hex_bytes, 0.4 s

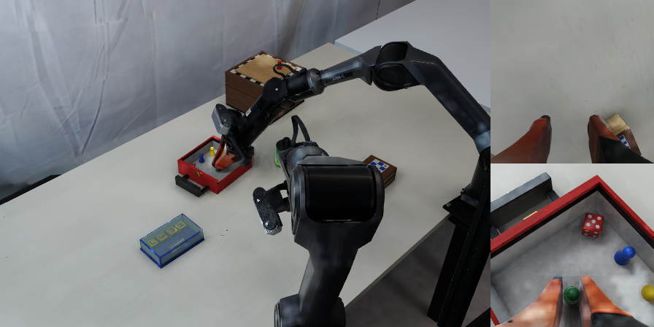R -64 840 1041, -62 77 -15, -23 1 97, 8. L 117 759 782, 14 90 41, -30 -36 88, 26. Camera 870, 0 63 78, 100 0 0

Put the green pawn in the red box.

7FE7FE7FF7E48127F7C8D800800800800800800BBE
